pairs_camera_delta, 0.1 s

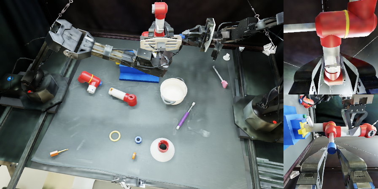R 178 -245 831, -100 4 -1, -1 -54 -84, 19. L 71 -275 774, 0 -85 53, -100 1 1, 33. Camera 777, -2 -54 -84

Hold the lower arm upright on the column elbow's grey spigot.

R: position x=-5 y=-3 z=+0 rotation rx=-18.3 ry=+0.2 rz=-0.3 grip=-19 | L: rotation rx=+0.1 ry=+0.0 rz=+0.0 grip=-33
